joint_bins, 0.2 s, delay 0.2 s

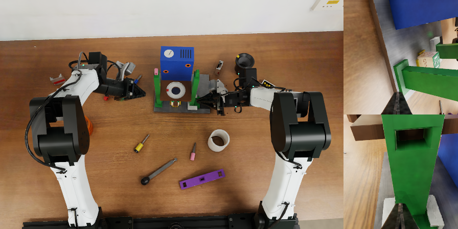R joints -1 129 73 -14 -73 -66, 417 -90 49, 10 96 -28, 99 -12 -6, 3. L joints 1 133 95 -46 53 10, 451 122 53, 8 -80 -59, -24 -59 77, 2. Camera 70 30 787, 37 -2 -93, -3 -100 1

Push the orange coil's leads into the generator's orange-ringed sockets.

125 128 130 121 127 121 3 128 128 128 128 128 128 7
